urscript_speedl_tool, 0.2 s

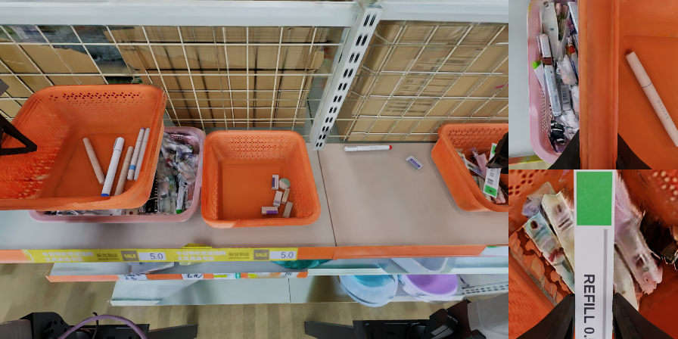R 592 459 301, 20 95 24, 82 -3 -58, 25. L -402 331 250, 20 91 36, 97 -23 4, 13. Camera 553, 1 85 53, 100 -1 0

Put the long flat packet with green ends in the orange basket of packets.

speedl(in_tool([-0.025, 0.011, 0.079, 0.00, -0.05, 0.04]), a=5) # right
rq_move(255) # right
speedl(in_tool([0.000, 0.000, 0.000, 0.00, 0.00, 0.00]), a=5) # left
rq_move(255) # left
